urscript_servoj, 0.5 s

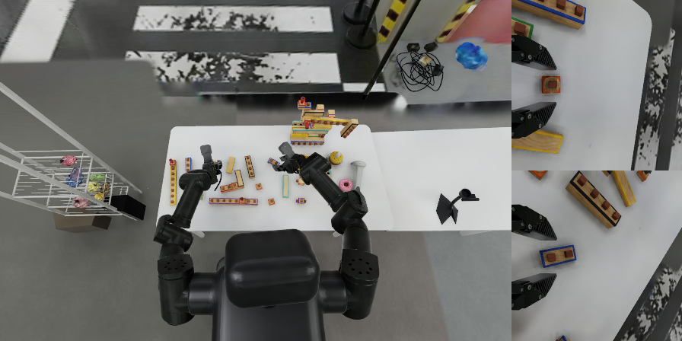R joints -51 -20 62 -52 -35 33 19, 601 -101 46, 42 41 -81, 70 -71 0, 52. L joints -35 22 -32 -63 60 38 34, 606 255 42, 58 10 -81, 19 -98 1, 50. Camera 47 22 1337, 37 0 -93, -2 -100 -1
servoj([-0.8922, -0.3526, 1.0883, -0.9149, -0.6179, 0.5729, 0.3321]) # right
rq_move(130) # right
servoj([-0.6106, 0.3853, -0.5584, -1.0975, 1.0481, 0.6641, 0.5988]) # left
rq_move(135) # left

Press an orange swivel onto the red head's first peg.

servoj([-0.6964, 0.3191, -0.5984, -0.8677, 0.9807, 0.5863, 0.4837]) # left
rq_move(147) # left
